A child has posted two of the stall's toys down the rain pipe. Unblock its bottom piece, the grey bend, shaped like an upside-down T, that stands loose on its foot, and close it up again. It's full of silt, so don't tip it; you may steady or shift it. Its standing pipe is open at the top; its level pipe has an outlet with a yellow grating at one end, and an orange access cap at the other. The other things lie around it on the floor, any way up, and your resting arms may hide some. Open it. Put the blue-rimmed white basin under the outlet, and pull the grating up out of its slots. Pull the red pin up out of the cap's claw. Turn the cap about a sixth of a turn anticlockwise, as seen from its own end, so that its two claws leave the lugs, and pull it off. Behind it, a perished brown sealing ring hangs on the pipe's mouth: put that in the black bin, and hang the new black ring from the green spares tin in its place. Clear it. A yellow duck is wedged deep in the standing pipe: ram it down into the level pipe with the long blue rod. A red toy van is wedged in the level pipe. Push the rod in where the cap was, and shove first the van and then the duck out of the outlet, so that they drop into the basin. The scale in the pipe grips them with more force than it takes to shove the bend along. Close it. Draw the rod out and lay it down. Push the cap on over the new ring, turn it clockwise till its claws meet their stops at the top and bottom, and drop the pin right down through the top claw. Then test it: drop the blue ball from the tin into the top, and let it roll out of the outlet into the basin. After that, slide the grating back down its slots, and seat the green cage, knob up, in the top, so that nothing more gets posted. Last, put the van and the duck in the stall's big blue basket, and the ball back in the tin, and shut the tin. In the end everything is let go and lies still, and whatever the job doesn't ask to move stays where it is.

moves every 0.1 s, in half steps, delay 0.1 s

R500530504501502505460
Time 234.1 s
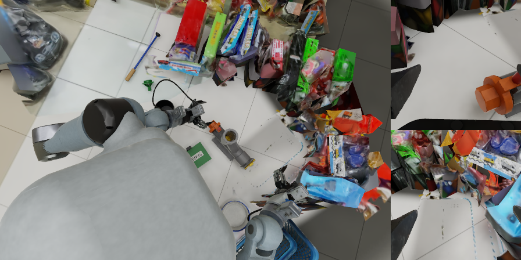C581 R594701241560557556566504425102e523664115 L521738314577557530537500407102e380664265

R497560510502502513460
R499550506501502510460e528490500
R489544510500500512463e539484498
R478556517499496513475
R474562519500496516486
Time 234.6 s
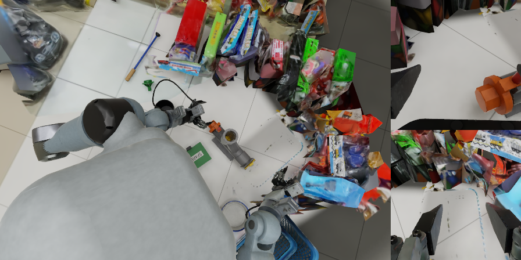C581 R592712244555562556565511425045e527664116 L521738314577557530537500407102e380664265

R471562506494500517500e520506510
R467562492488502516500e527500509
R468560488485500514500
R471564482486504515500
R477564479486508515500e520508514
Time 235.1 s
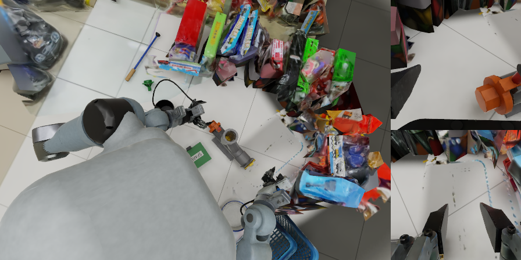C581 R584727243545574550563514423037e530666119 L521738314577557530537500407102e380664265

R479568476485510517500e528504515
R479564476485510514500
R472562476486510515500
R465562477487510518500e517510518
R464560474485512517500e526504515
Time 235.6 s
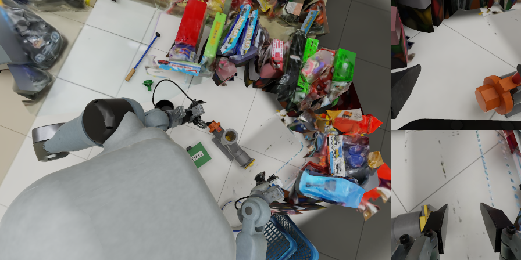C581 R578742238539584538554512417037e531670123 L521738314577557530537500407102e380664265

R464554471483510516500
R459550475485510517500
R457544471486510515500
R451542468485510517500e519502511
R450540467485510517500e526498511
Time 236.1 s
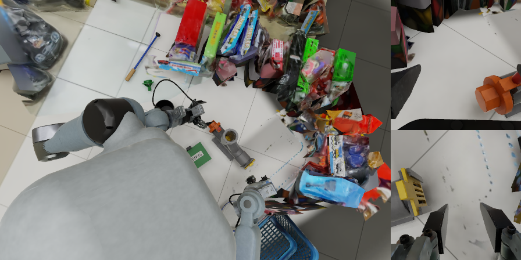C581 R566755230527594521542508410037e533674127 L521738314577557530537500407102e380664265

R456532464483508513500
R451528461483510513500
R447526464485510514500
R449528457482510515500e515500507
R450528451480510514500e523496509
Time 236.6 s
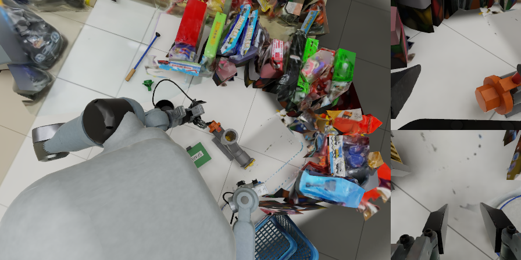C581 R554763220515599504533499406037e534676130 L521738314577557530537500407102e380664265

R461524453482508510500
R466530456481508507500
R473532460481508505500
R472530465482508506500e524504519
R480524471485506505500e556486520
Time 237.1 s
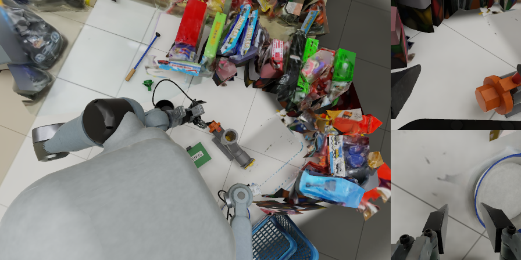C581 R546769211508599488527486405037e535678132 L521738314577557530537500407102e380664265

R499514483491500499500
R504514489494500499500
R498516487493502500500
R502516489491502499500e540492522
R504514493494500499500e536492522
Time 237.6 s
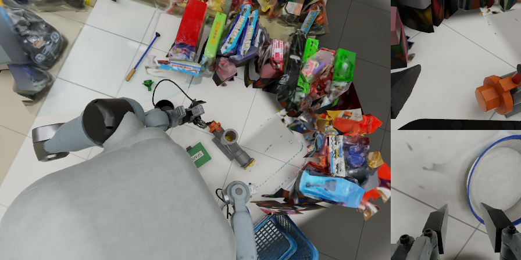C581 R542774206505598479524478405037e544676136 L521738314577557530537500407102e380664265

R505514491494500499500
R502514489494502499500
R500514493494502499500
R500510496
R503504499
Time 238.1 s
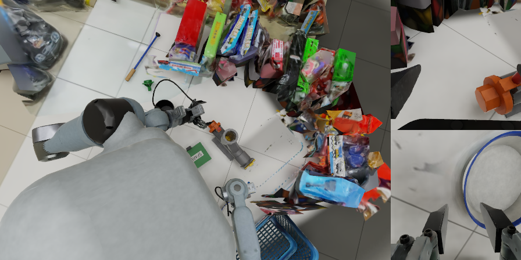C581 R542777204506596474522473406037e549675140 L521738314577557530537500407102e380664265

Re510496503
Re510496503
hold
hold
hold
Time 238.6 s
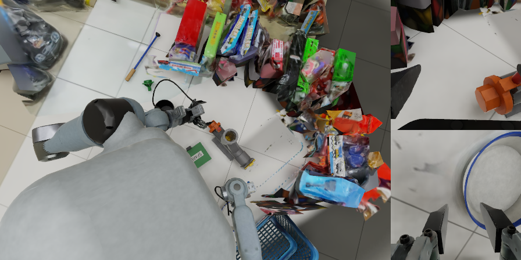C581 R542778204506596474523473406037e551675141 L521738314577557530537500407102e380664265

R503518490
R505534484
R504528481
R499524486e514496508
R501524491e519494511
R506522490
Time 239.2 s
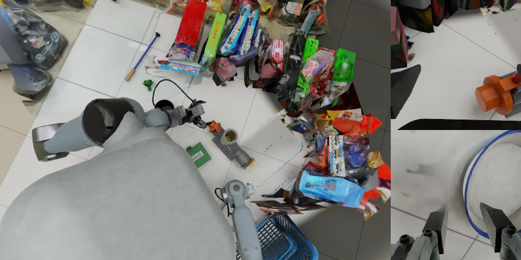C581 R543784202506596474522473406037e552675141 L521738314577557530537500407102e380664265

R505514491
R501512494
R500514496
R501516494e513498513
R499516495e517496515
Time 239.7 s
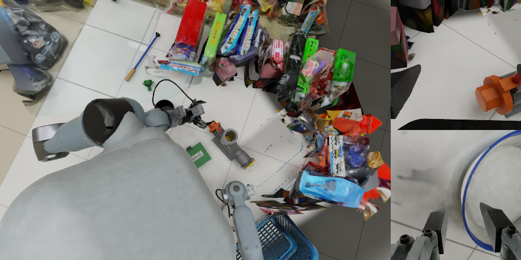C581 R544788200506596474522473406037e553674142 L521738314577557530537500407102e380664265

R503512495
R501508498
hold
hold
hold
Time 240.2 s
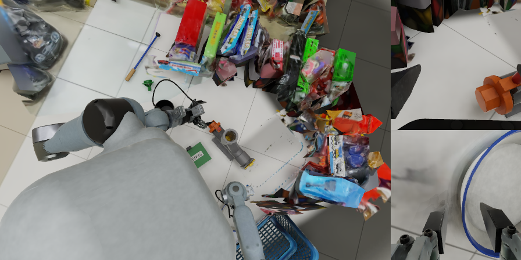C581 R544790199506596473522473406037e555673143 L521738314577557530537500407102e380664265

hold
hold
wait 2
R500500500497500501464
R500500500497500501464
R502500501500500500475
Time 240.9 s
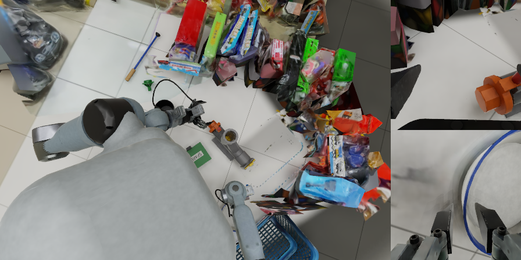C581 R544790199506596473522472407016e555674144 L521738314577557530537500407102e380664265

R503498499500500500495
hold
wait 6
R488488509500490500499
R478478517500482500499
R462484533502472501499
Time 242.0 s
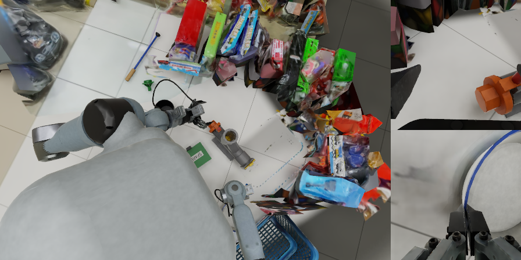C581 R543789200507596472526471408003e555674145 L521738314577557530537500407102e380664265

R453494544502464501499
R450500544501462503499
R456502541501462503499e511516544
R468500541502462501499e515510544
R475500541501462498499
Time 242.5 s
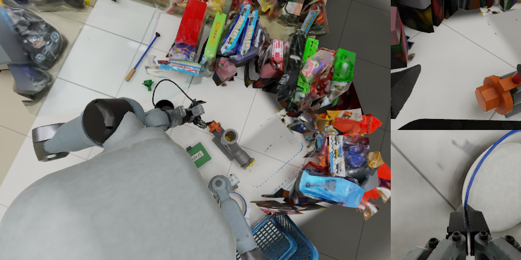C581 R533787208514596477554473420003e556678152 L521738314577557530537500407102e380664265

R481500540500462500499
R484502537499462502499
R499502537500464500499
R503502534501462498499
R509500531501462498499e536486541
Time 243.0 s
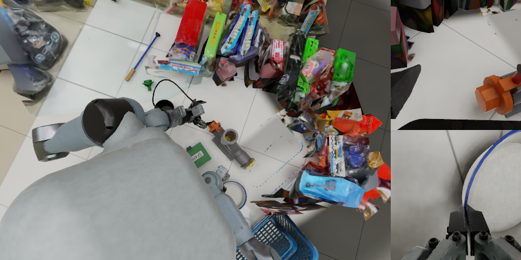C581 R530787217521596483578473443003e558680161 L521738314577557530537500407102e380664265

R511502528500464500499e543478545
R523500528500462500499
R527500525500462500499
R530500520501462498499e546464540
R533500520501462498499e551456547
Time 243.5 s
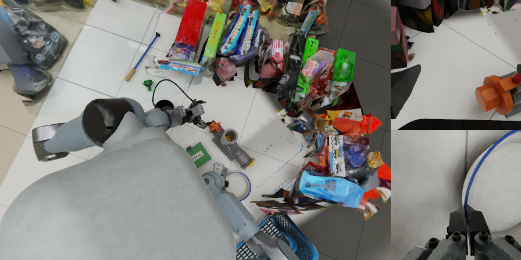C581 R534787222525596491592474472003e567675168 L521738314577557530537500407102e380664265

R540498519499460497499
R544498517498462499499
R543500514500464500499e546446540
R549498511501464498499e548436548
R556498512499460497499
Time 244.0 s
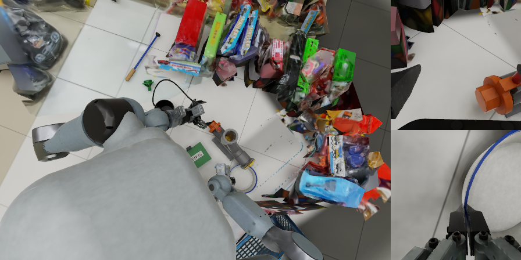C581 R544788226526596500596474504003e578663177 L521738314577557530537500407102e380664265

R550498509499464497499
R535500505498478499499
R529500501498484499499e522456553
R527500505500482500499e521452566
R534498506499482497499
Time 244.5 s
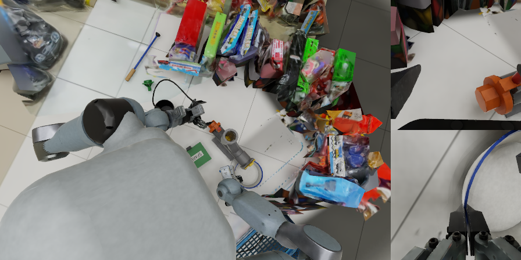C581 R553787227525597507593474527003e585652187 L521738314577557530537500407102e380664265

R529500501499486497499
R515502502501490498499e505474545
R512506503501494498499e502478555
R514510504499492497499
R513514501498494499499
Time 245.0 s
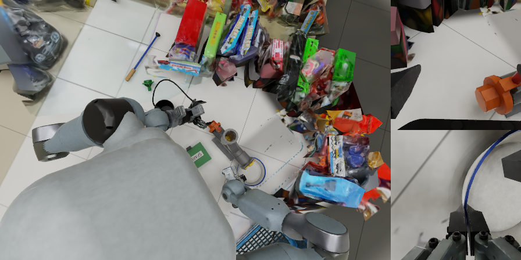C581 R558788228525596509589473536003e587645197 L521738314577557530537500407102e380664265

R509514501500494500499
R505508503e497496521
R503504499e498496520
hold
R503500502
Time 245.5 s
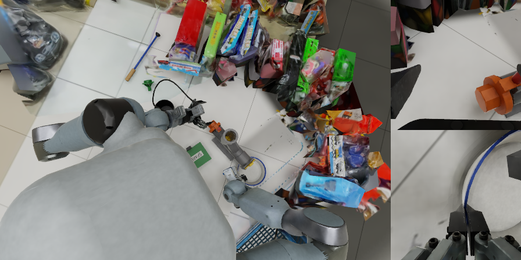C581 R560790228525596510588473539003e587644201 L521738314577557530537500407102e380664265

hold
hold
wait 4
R500500500500500500522 L498496499506508501460
R500500500500500500522 L498490499515516502460
R500500500500500500517 L496484500521524503460
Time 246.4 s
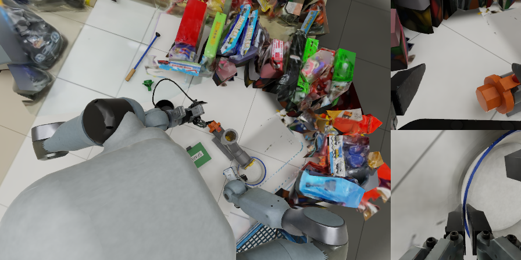C581 R560790228525596510588473539012e587644201 L521738314577556529534503406084e379663267

R500502500500500500505 L495482497523528505466
R493476496e505480508 L494480499523528505479
R485452491e510464506 L494480499524528503489
R477436484 L496480500524528503500
R475434476 L494482499523526505500
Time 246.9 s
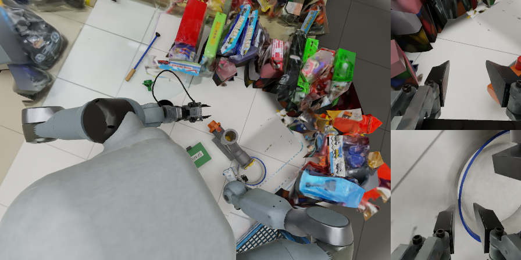C581 R559784228526596511588472538023e588640201 L520734313582554521510524403041e375656279

R481454477 L497486498515518502500
R485460467 L498488496512516503500
R489454452e510456495 L498488496515518502500
R487448441e510450495 L499484497516520500500
R487448443 L499486495520522502500
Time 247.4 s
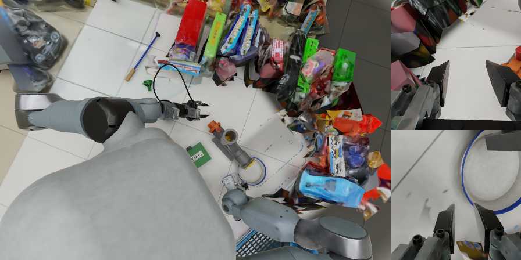C581 R556771219526596511588472538023e591630198 L519730312584553515492539408041e373650289

R487448443 L499482495521526503500
R490466462 L499486495513518501500
R491488483 L499486495516518500500
R495498497e499494518 L499484490521526501500
R497500498e498494522 L501478491522530502500
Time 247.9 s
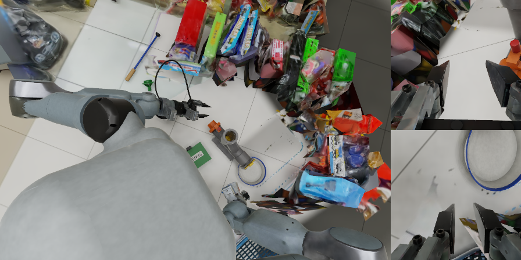C581 R555763211526596510588472538023e592623194 L518727310585552507474553419041e373644298

L499480490524530503500
L500480488523530500500
L501482487523532500500
L500484488522532502500
L500482488522530502500
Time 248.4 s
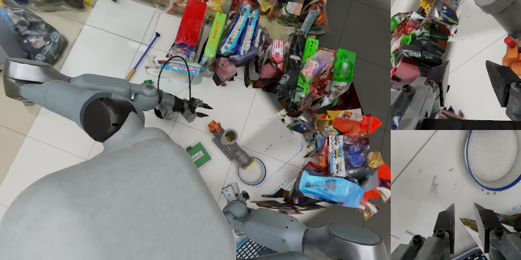C581 R555763211526596510588472539023e592623197 L518723307585553495454568442041e374637309

L500484488523530500500
Re499496513 L498484487522532499500
Re498496515 L499486490522532499500
L501486491523530500500
L502488489521530501500
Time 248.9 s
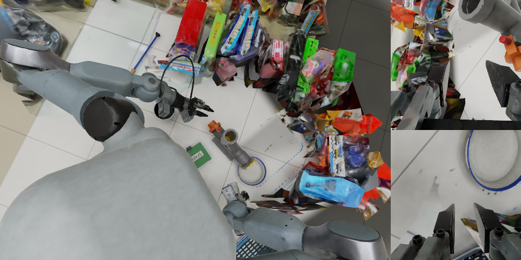C581 R554763211525596510588473539023e592622198 L517720304581555483442577472041e377630318

L502486489521532501500
L503488495522532499500
L504488493522532499500
L506492494521532501500
L508492495521532501500
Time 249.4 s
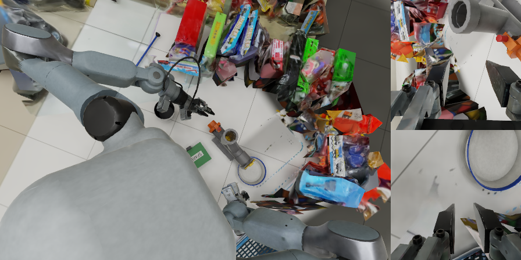C581 R554763211525596510588473539023e592622199 L517718301574560471438579505041e382626326

L511492497522532499500
L513492498522532499500
L515492498522532499500
L518492497522532499500
L521494496522532499500
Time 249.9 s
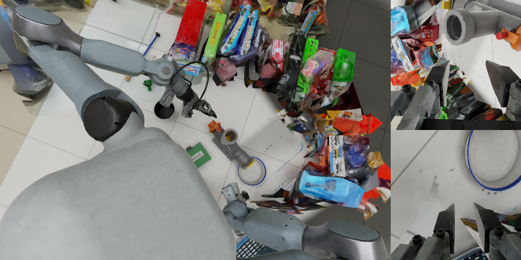C581 R554763211525596510588473539023e592622199 L519716299565566462445575537041e390623337

L523494497522532499500
L525494494522532499500
L527496493522532499500
L531498491522532499500
L532498489523532497500
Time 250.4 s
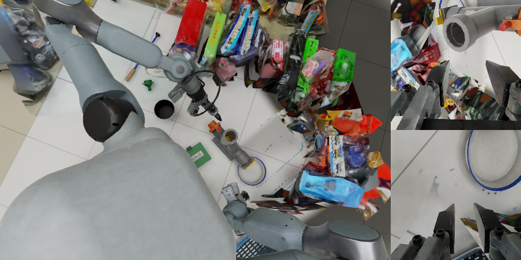C581 R555763211525596510588473539023e592622199 L523716297554573458459567562041e405616349

L534500486523532497500
L538500483520532498500
L538502479521532496500
L538504479521532496500
L537508473519534495500
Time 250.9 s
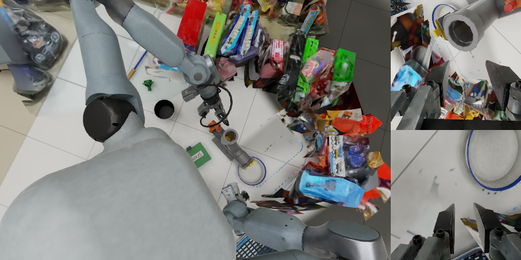C581 R555763211525596510588473539023e592622199 L532716293543580459484552584041e434604360

L543510472519532495500
L541516466518532497500
L542518465519534495500
L543522460518534494500
L540526457518532494500
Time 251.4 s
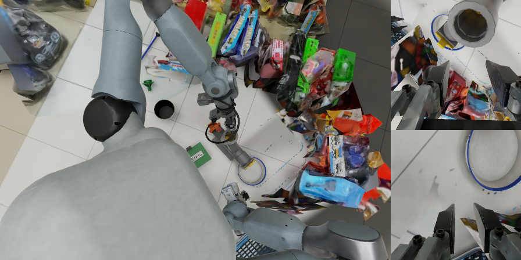C581 R555763211525596510588473539023e592622199 L542720285534586461513536592041e463598360

L541532452518532494500
L540534449518534494500
L525520471509520496500
L524524472508518498500
L528536461511524497500
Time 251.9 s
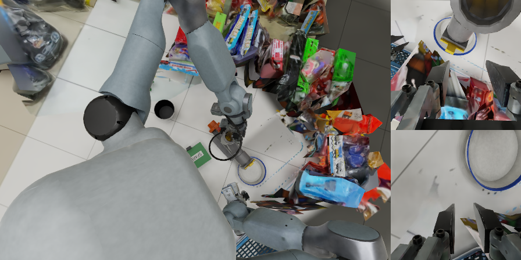C581 R555763211525596510588473539023e592622199 L550727275528589465538523590041e487598354

L524530461509522496500
L523532465509520496500
L528540458513524498500
L525534462511520497500
L528534465509520496500
